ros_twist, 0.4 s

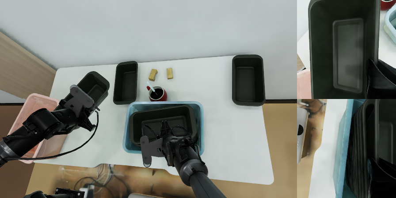R 246 -84 206, 24 38 -89, 94 14 31, 7. L 328 177 310, 45 4 -89, -57 -76 -32, 7. Camera 145 -218 880, 35 27 -90, 7 -96 -26

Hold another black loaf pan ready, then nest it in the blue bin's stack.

right_twist: {linear: {x: 0.000, y: 0.001, z: 0.000}, angular: {x: 0.00, y: -0.01, z: 0.00}}
right_gripper: {position: 0.038}
left_twist: {linear: {x: -0.002, y: -0.008, z: -0.001}, angular: {x: 0.00, y: 0.00, z: -0.01}}
left_gripper: {position: 0.000}
